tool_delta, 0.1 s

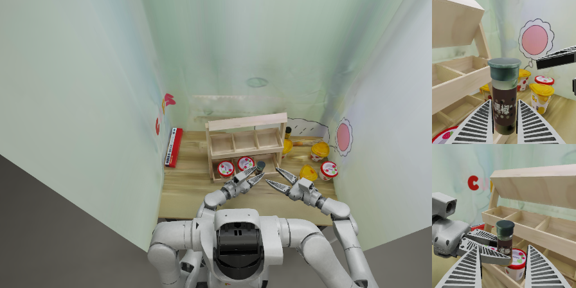R 252 1167 542, -72 26 64, 67 0 75, 74. L 196 1228 598, 75 26 60, 63 0 -78, 39. Camera 1434, -2 85 53, 100 3 0

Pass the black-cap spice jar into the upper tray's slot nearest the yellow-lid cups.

R501500511500500500495 L499500500500500500495
